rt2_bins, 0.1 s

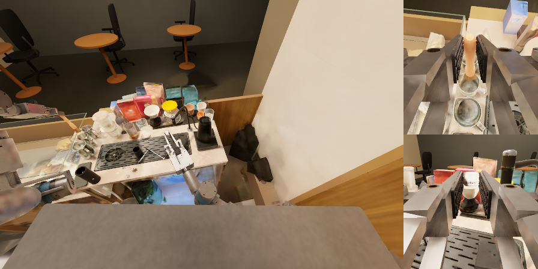R 489 177 230, 87 50 0, 50 -87 0, 18. L 579 751 282, 66 24 -71, 34 -94 1, 15. Base. Camera 55 1 781, 62 0 -78, 1 -100 0

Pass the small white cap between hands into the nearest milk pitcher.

0 128 128 128 128 128 128 244 128 128 126 130 126 129 255 128 128 128
